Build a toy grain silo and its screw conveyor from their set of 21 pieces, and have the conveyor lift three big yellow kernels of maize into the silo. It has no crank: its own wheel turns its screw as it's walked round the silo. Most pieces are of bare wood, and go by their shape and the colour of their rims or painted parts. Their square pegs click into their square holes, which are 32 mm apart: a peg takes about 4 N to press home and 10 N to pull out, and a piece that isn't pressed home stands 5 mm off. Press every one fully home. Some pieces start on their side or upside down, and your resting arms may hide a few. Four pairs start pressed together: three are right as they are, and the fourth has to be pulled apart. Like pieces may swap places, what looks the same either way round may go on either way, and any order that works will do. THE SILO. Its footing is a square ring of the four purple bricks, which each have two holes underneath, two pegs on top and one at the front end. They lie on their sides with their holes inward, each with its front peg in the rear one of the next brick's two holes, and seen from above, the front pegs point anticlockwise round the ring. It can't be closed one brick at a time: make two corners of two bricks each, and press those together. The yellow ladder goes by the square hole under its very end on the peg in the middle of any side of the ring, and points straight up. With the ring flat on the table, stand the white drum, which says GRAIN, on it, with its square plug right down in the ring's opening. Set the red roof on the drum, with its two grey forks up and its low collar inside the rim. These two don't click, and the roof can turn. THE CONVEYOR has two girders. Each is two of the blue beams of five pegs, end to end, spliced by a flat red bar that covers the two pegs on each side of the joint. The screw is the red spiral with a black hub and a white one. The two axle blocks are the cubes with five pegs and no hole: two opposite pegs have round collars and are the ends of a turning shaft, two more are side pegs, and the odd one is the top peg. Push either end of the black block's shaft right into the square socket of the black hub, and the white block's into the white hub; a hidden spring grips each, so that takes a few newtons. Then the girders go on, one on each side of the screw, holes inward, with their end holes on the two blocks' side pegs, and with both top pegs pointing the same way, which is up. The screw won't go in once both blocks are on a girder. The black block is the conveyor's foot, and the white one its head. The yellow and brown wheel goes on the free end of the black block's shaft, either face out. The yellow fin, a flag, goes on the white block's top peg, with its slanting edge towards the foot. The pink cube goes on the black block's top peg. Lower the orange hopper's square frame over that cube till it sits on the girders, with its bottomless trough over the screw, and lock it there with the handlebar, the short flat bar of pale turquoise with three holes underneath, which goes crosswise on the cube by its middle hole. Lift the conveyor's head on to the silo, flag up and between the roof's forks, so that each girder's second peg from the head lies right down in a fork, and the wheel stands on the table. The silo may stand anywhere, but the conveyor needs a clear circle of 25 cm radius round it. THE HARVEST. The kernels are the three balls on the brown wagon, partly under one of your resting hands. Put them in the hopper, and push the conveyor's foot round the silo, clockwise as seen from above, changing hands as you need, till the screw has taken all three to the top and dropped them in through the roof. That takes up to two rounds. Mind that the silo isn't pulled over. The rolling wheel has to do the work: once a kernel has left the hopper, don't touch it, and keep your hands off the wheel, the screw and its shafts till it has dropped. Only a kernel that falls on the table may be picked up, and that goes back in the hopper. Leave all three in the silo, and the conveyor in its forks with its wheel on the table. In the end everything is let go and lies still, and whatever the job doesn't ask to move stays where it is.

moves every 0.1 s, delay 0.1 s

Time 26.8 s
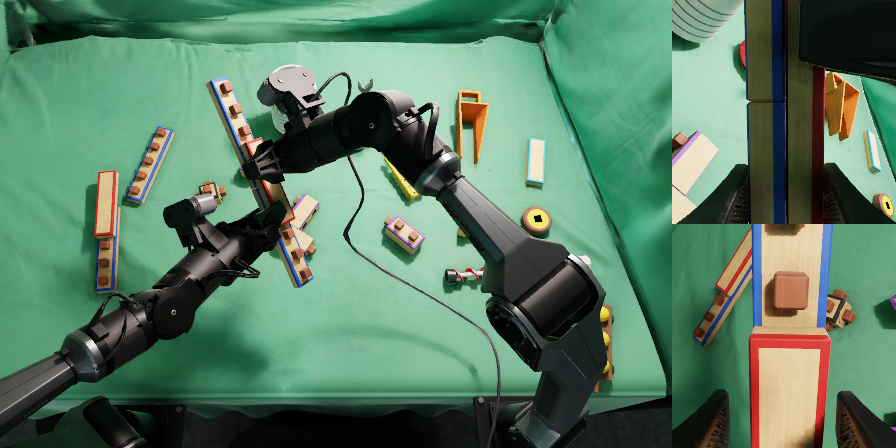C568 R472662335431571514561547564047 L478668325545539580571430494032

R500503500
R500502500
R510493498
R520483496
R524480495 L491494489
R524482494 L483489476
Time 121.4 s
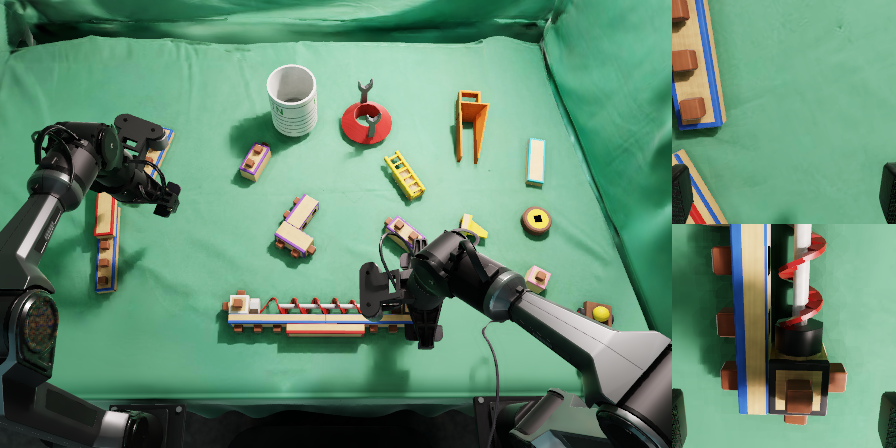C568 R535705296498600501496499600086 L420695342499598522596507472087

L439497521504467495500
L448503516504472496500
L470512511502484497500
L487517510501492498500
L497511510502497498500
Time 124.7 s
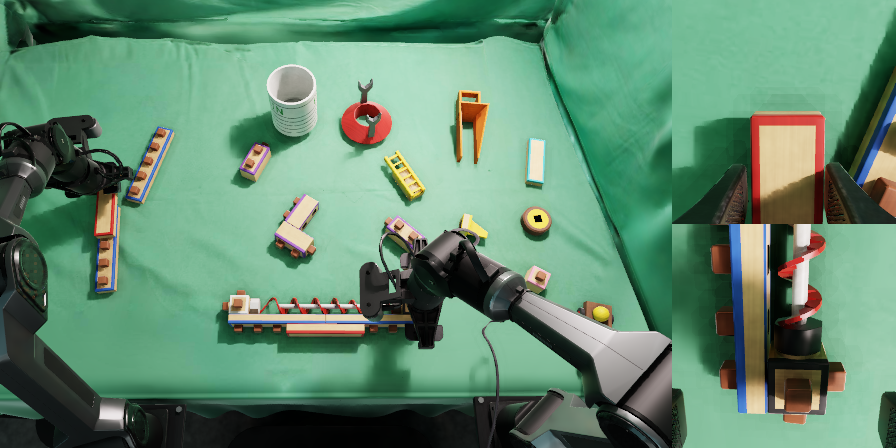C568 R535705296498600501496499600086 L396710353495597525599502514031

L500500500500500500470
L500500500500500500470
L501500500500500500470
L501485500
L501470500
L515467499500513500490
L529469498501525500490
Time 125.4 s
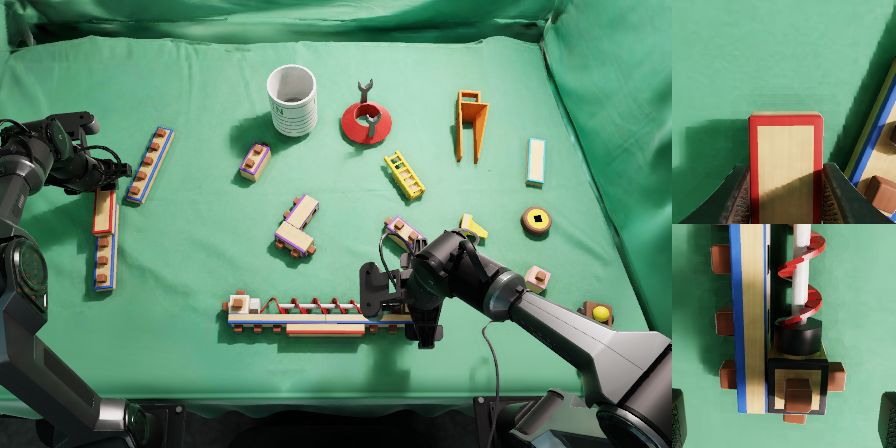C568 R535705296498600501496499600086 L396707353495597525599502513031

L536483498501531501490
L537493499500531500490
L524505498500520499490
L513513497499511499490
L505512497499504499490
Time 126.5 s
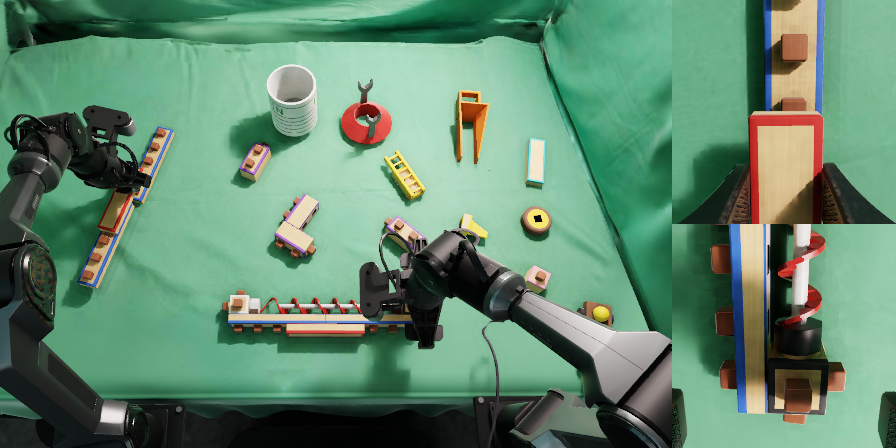C568 R535705296498600501496499600086 L409705353503597525597502477031

hold
hold
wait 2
L502498506
L503496512
L503499511
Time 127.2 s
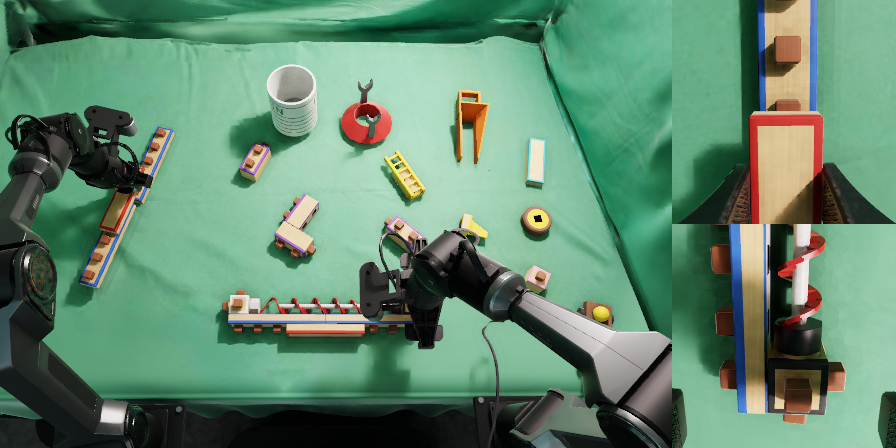C568 R535705296498600501496499600086 L409705354504597525597502477031

L501505506
L500506502
L499504500
hold
hold
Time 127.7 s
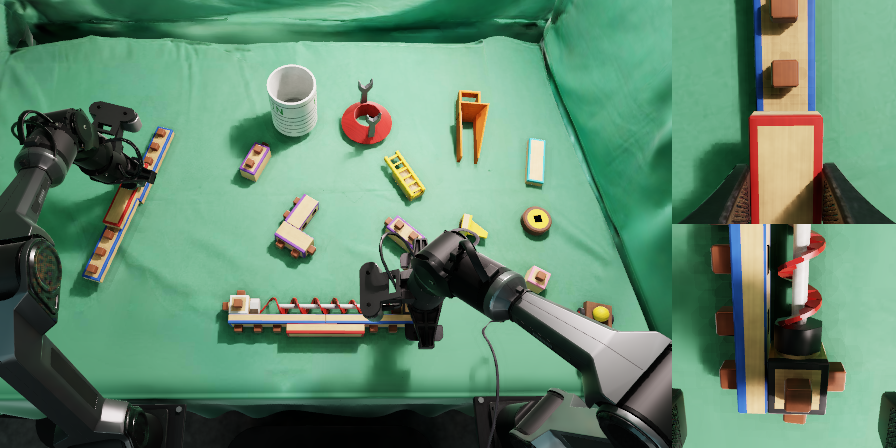C568 R535705296498600501496499600086 L410706356504597525597502476031

hold
L499503501
L500506501
L500508501
L500509501
L500507500
L500505500
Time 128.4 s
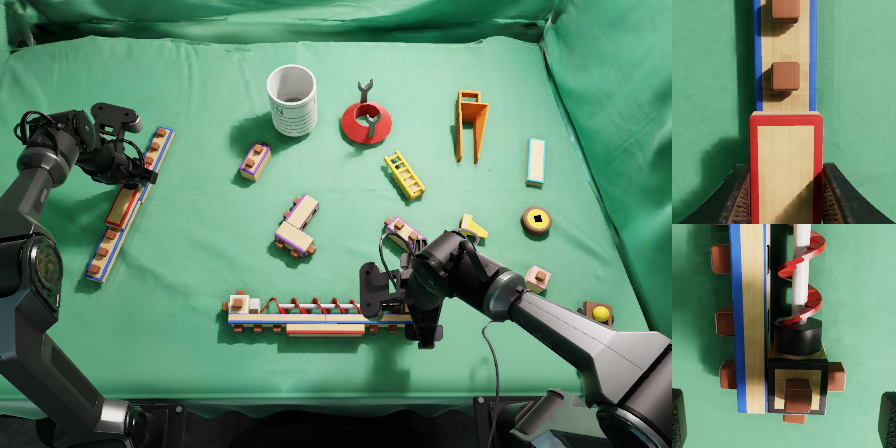C568 R535705296498600501496499600086 L410708356504597526597502476031

L499503499
L499502499
L500502499
L499502499
L499502499
hold
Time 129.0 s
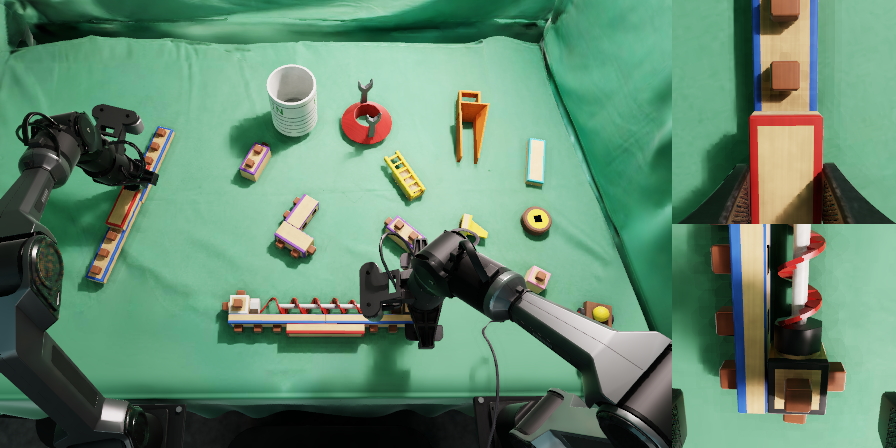C568 R535705296498600501496499600086 L410709356504597525597502476031

hold
L500502500
L500503501
L500510497498500500490
L500517494496500500490
L500518494496500499490
L501519495496500499490
L503522491494501499490
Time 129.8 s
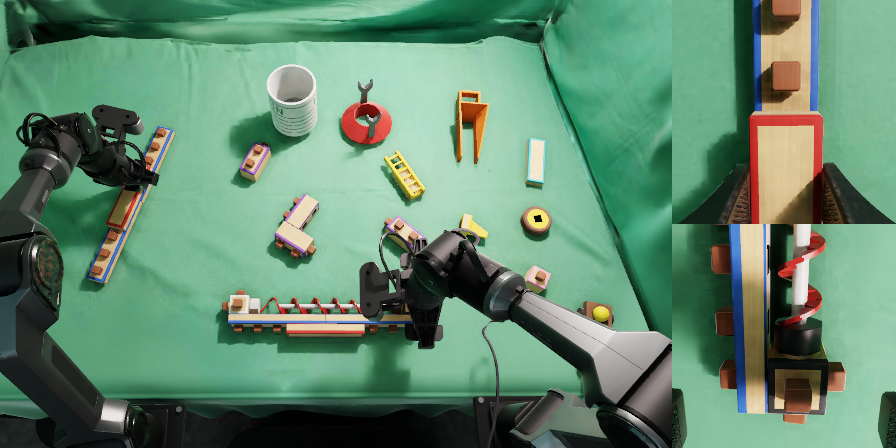C568 R535705296498600501496499600086 L410709356504597526597502477031

L505524487492501499490
L503524485491501499490
L501524483490501499490
L499521486492501500490
L497519490494500500490
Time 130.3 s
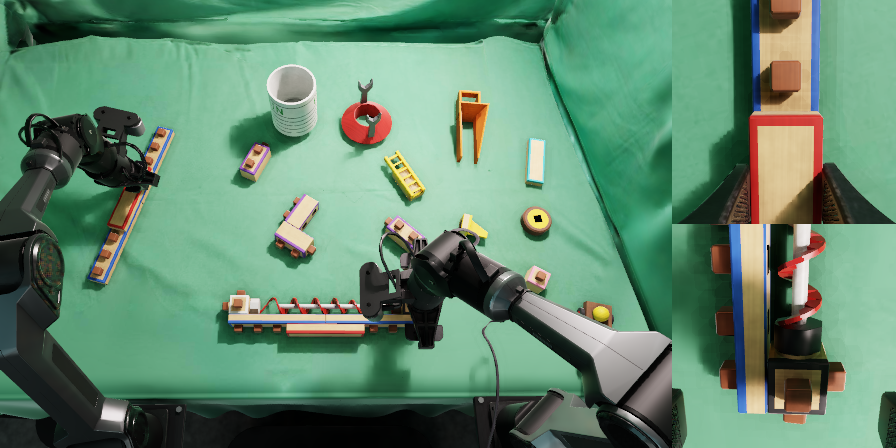C568 R535705296498600501496499600086 L410710356504597525597502477031

L498507497498500500490
L500496502501500500490
L500498502
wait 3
R495495508505493500460 L500483500
R490491516510487501460 L500468500
R482482527518478501462 L525463491500505492490
R476476534523471502481 L549462481500510485490
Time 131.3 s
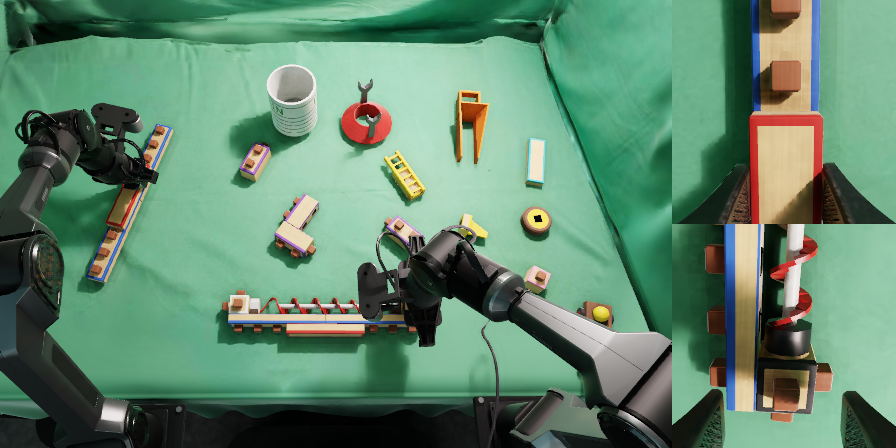C568 R534703299498600506488494599045 L411707356505597524597501477031

R469469536527467502493 L569468472501514479490
R466465535528466502500 L579474465500516476490
R463460531528466501500 L579476461500517474490
R461457529529466500500 L578473460501516473490
R459453524529466500500 L575468458503515472490
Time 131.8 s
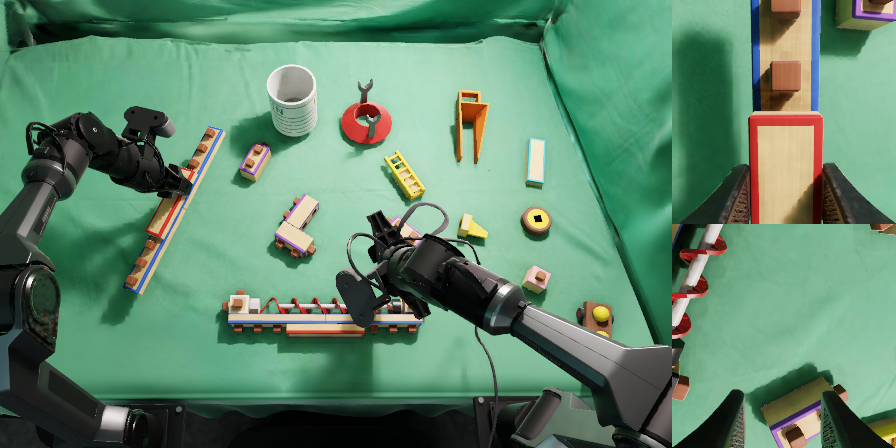C568 R520690313485592537448461576033 L438696346536590523589474461031

R457450520530467500500 L573464457504515472490
R457447514530468500500 L569461455505514471490
R457445509530469499500 L566458455506513471490
R460450506527472499500 L555460459506510473490
R463455504525476499500 L546462464506508476490
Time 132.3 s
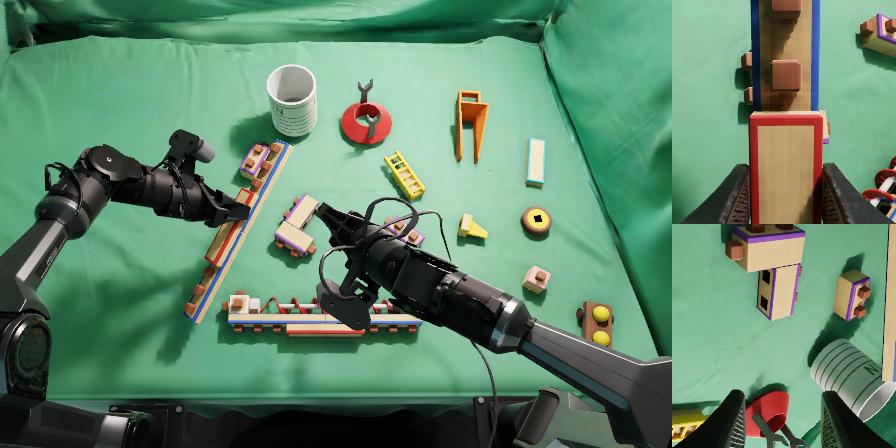C568 R502670320463573558424440526033 L467683330569569519566449446031

R472475507516484500500 L533469473505506481490
R478491511509491501500 L524474479504505486490
R486500509504496501500 L514482487503503491490
R492503507 L508487491502503494490
R496501504 L505490494501502496490
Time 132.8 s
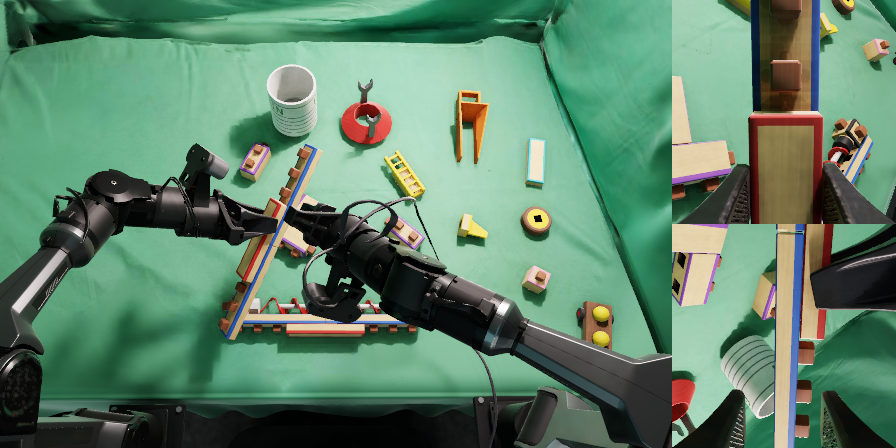C568 R492662322451562562421438500033 L478675323582554519553441440031

R497500503 L504491495501502497490
R497500503 L504492494501502497490
R497500503 L504492495501502497490
R498500502 L503493495500502497490
R499500502 L502496497
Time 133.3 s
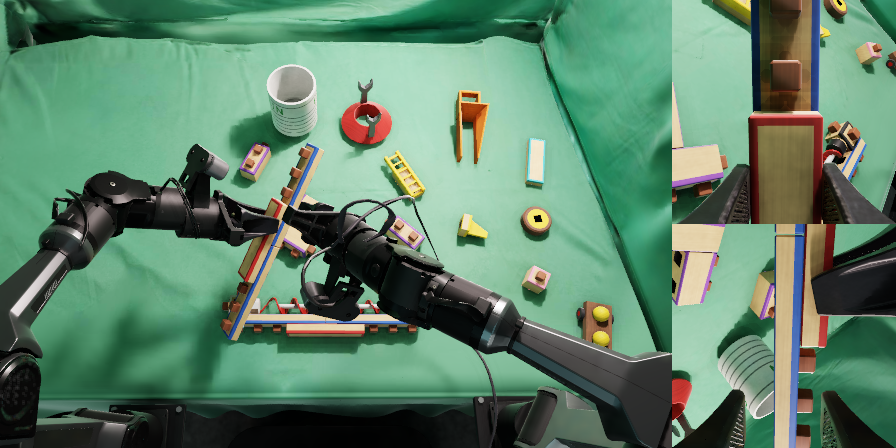C568 R492662322451562562422438500033 L479673322583552519552440439031

L501498498
hold
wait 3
R496504508
R492509515
R489513520
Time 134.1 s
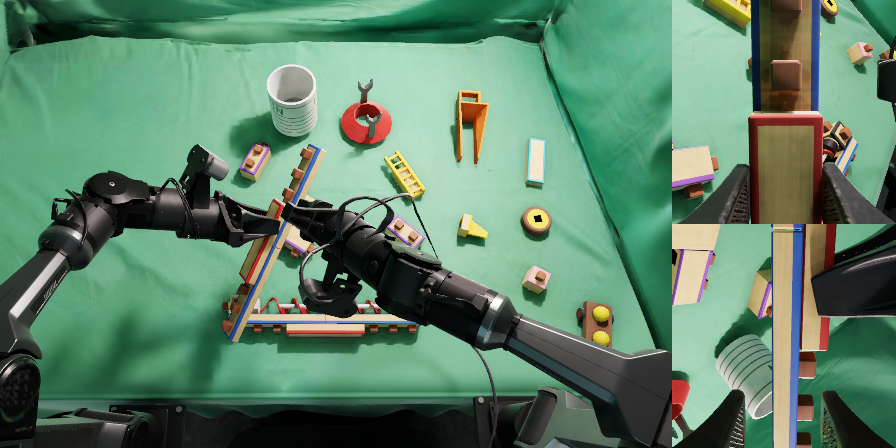C568 R490664325451561562422437501033 L480673321584551518550439438031

R488515520
R490512516
R491510512
R495505506
R498502503
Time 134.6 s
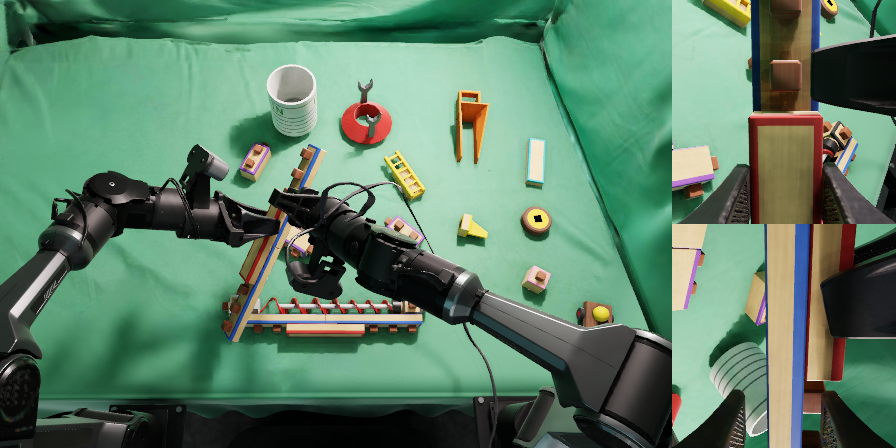C568 R486669331451562562422437501033 L480673321584551518550439438031

hold
hold
hold
R500499500500499500468
R500499500500499500468
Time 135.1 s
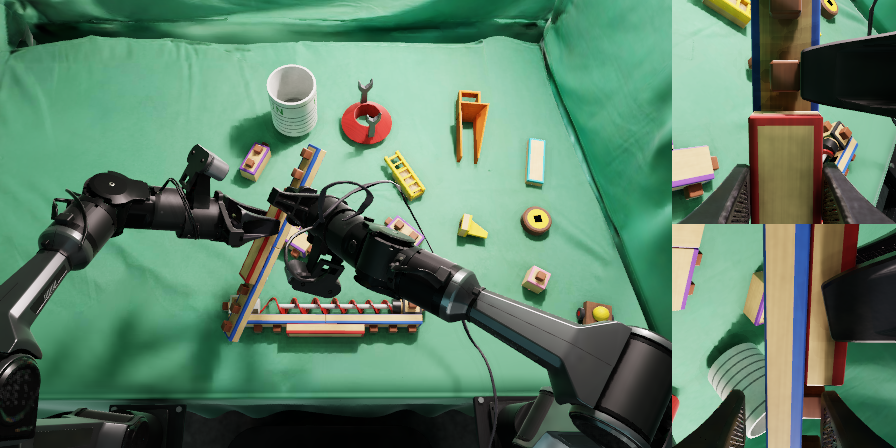C568 R486669331451561562422437500025 L480673321584551518550439438031

R499500499500499500484
R500500499500500501486
R500500499500500501486
R500500499499500500486
hold
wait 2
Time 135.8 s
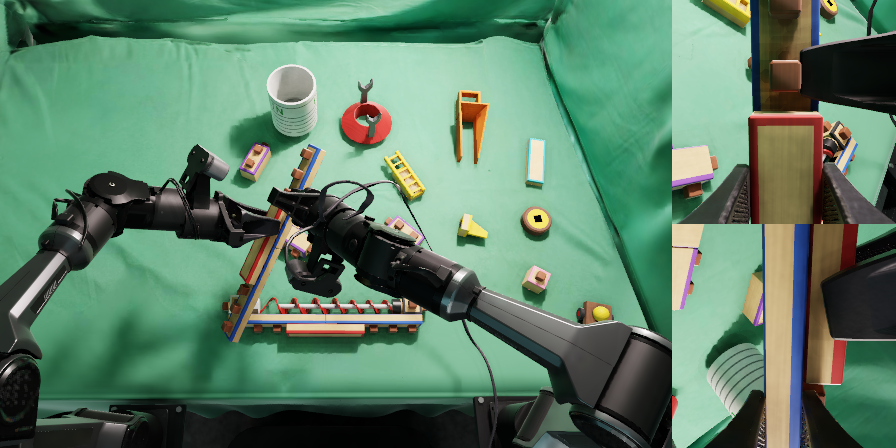C568 R486669331451561561422437500015 L480673321584551518550439439031

hold
L500500501501500501540
L500500501501500501540
L500500501501500500540
L500500501501500500540
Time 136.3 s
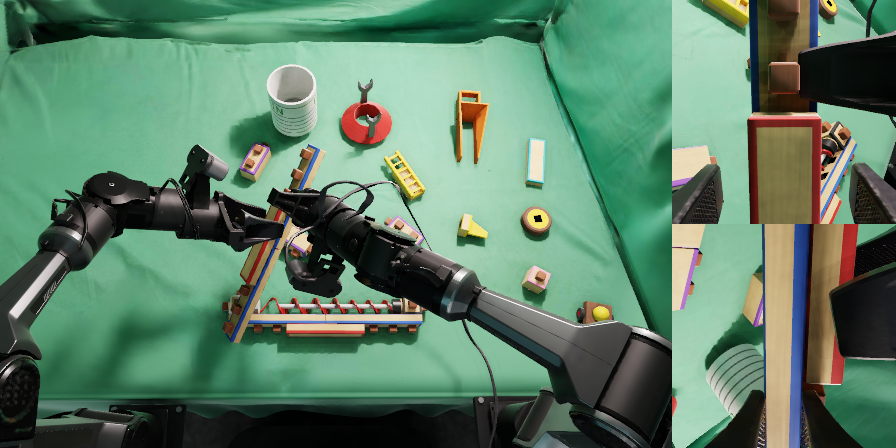C568 R486669331450562561422438499015 L480672321584551518550439439074

L500500501500500501526
L500501501500500501511
L500500501
hold
hold
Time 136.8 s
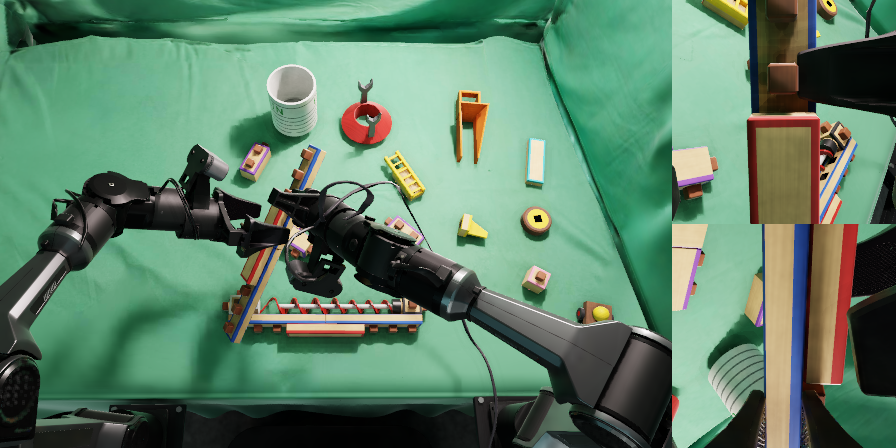C568 R486669331451562561422438500015 L480672321584551518550440438099

hold
hold
hold
R504498503496506503490
R509497506492512506490
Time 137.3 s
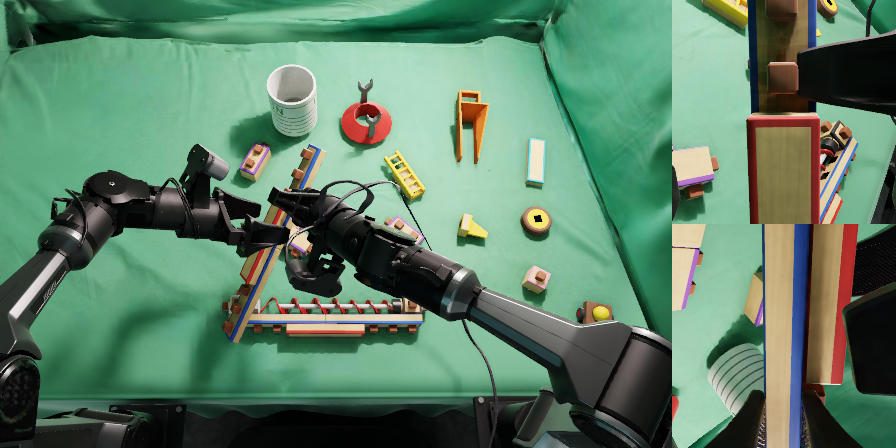C568 R486669332451562561422437502015 L480672321584552518550440438099

R517501508486520508490
R524507509481526509490
R528516505476529508490 L487494498
R529522500473530508490 L475487496
R529529493472530506490 L473481478505505505500
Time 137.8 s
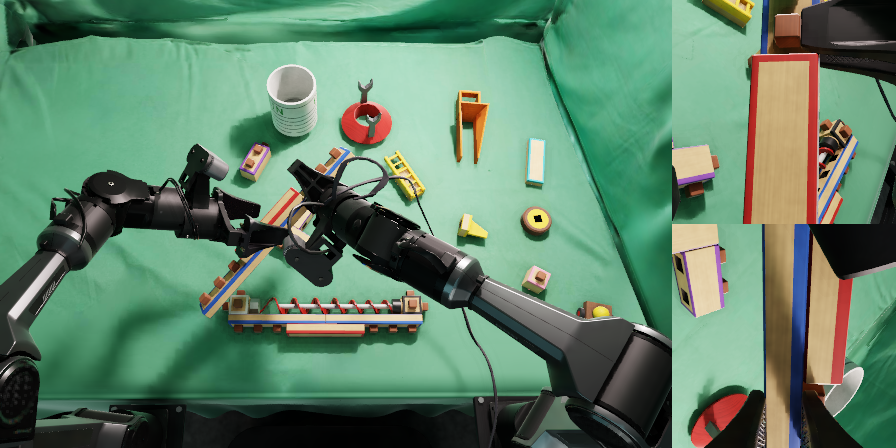C568 R494671334463571560435435538015 L478672321584552518551440438099

R528533487471530504490 L477478460509510510500
R528536480471529502490 L485488447513517518500
R528538476470529500490 L490499441515520523500
R528539470470528498490 L489514447514521527500
R528540465469527497490 L486522456514521529500
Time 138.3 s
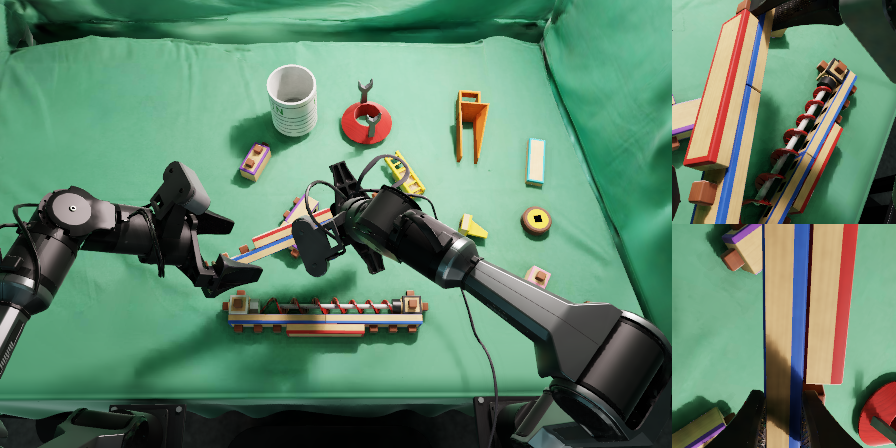C568 R507685327483591538463458583015 L472665305574566515548464420099

R528541460469526495490 L481532470511520531500
R528543456469525493490 L479538480509519533500
R521548465477517493490 L480545491507519534500
R515551476485510495490 L481549499505519534500
R509544487492504497490 L486551507503520533500
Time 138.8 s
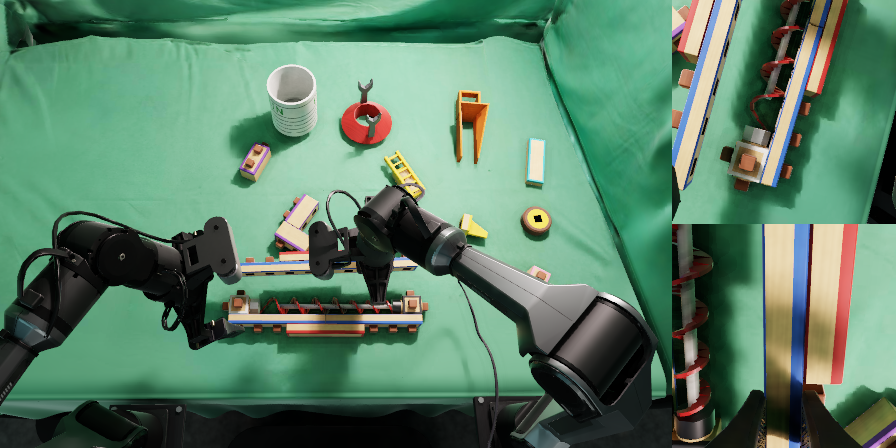C568 R518703310499600504494496600015 L465679293537593506526496403099

R504535493497501499490 L490551512503520533500
R502521497 L496548515502517527500
R502512498 L502545518502514522500
R502507497 L503536514502508512500
R503505497 L502529509502504505500
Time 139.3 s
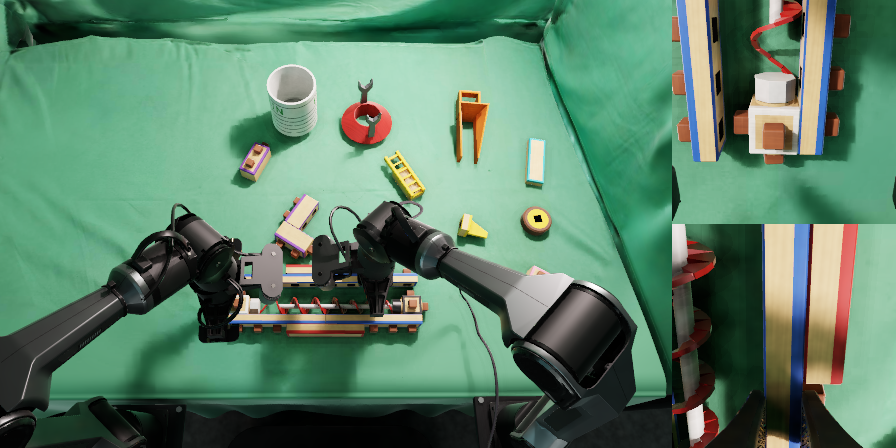C568 R518710309499600503495497600015 L463699297502600501503501400099

R504505496 L501518504
R503504497 L499511500
R502503498 L497507498
R501502499 L497506498
L497506497
